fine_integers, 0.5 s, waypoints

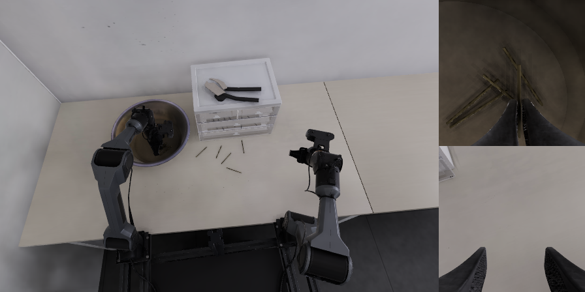R 221 -376 196, 48 -19 -86, -33 -94 2, 50. L 398 211 35, -7 -4 -100, -99 -13 8, 3. Camera -115 -32 988, 46 -2 -89, -9 -100 -2
22118,-37578,19627,28885,-4876,7930,4958,39835,21053,3501,22982,-20193,-423,343

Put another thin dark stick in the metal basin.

22134,-37591,19649,28875,-4869,7946,5032,40327,21126,4332,22999,-20303,-251,0
